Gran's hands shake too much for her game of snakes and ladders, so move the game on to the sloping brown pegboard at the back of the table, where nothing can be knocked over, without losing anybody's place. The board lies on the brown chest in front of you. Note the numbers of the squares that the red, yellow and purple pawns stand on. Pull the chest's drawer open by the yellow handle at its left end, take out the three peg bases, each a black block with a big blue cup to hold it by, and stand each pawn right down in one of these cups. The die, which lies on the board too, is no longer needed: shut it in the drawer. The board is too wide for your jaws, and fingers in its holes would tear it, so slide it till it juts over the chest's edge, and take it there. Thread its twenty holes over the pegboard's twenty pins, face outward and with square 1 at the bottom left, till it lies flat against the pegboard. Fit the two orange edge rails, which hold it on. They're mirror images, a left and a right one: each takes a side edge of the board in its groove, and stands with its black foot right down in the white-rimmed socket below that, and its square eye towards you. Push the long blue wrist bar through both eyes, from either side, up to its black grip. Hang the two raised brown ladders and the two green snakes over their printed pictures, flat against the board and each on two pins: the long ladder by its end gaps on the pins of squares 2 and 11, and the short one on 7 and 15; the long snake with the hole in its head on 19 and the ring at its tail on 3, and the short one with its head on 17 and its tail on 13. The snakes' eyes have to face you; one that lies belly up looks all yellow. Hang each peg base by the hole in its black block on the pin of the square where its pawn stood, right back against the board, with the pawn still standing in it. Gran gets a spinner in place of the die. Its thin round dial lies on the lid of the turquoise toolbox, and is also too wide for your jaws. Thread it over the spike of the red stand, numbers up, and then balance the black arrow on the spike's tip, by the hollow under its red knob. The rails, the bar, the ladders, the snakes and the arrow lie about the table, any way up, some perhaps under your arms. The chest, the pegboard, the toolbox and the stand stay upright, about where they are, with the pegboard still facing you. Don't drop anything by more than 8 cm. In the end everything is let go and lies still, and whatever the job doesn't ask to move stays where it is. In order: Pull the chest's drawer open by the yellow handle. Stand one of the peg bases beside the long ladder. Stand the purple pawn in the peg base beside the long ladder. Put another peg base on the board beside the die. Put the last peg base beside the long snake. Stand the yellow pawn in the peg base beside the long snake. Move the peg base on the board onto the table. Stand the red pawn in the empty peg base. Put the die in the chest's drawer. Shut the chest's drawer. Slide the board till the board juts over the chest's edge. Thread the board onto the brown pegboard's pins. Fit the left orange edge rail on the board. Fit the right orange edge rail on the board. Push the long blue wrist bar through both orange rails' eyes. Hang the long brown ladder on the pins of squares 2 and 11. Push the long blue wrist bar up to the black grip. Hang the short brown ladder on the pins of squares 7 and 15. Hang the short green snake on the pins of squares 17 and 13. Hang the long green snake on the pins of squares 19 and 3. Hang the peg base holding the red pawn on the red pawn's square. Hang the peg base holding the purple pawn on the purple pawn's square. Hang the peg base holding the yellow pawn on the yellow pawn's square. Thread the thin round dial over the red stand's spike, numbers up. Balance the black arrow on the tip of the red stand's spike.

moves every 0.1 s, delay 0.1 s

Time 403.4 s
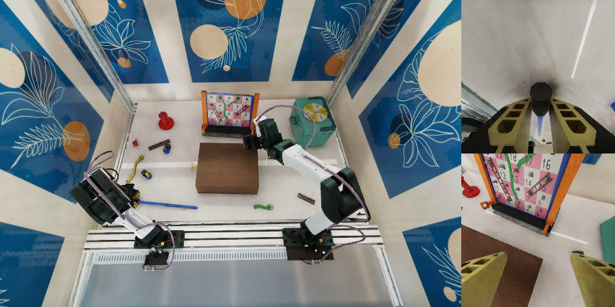C560 R527707396475566571595501533089 L391746330526597497509501600022

L496501501500501500479
L496501501
L496501501
L496501501
L496501501
L497501500
hold
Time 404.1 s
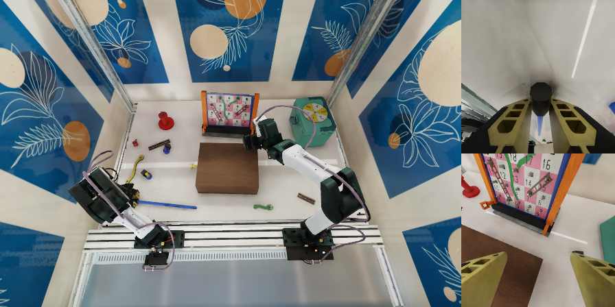C560 R527707396475566571595501533089 L391746331526597497510501600022

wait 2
L500491501502500500490
L501481502503500500490
L503467505506500500490
L506455506508500499490
